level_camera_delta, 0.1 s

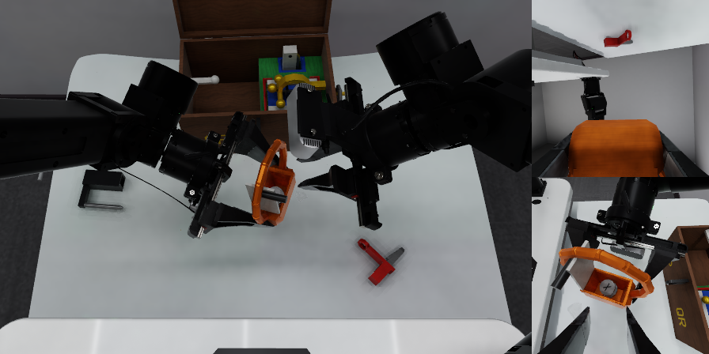R 47 475 230, -71 70 0, -1 -1 100, 31. L 10 533 226, 89 36 -27, 31 -5 95, 72. Camera 691, 0 90 43, 100 0 0

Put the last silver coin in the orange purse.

R501497499500500501499 L500500500500500500489
